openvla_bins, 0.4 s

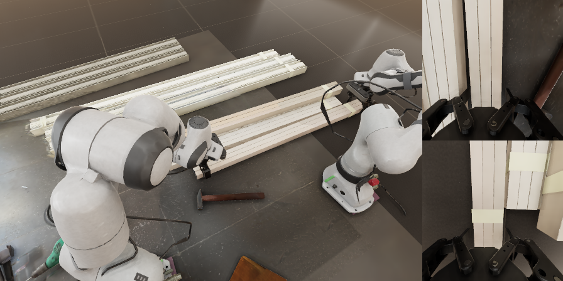R 795 -185 1277, 1 56 83, -42 -75 51, 88. L -43 133 1067, 0 56 83, 41 76 -51, 88. Camera 979, 0 -56 -83

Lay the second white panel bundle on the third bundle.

128 128 128 128 128 128 140 128 128 128 128 128 128 140
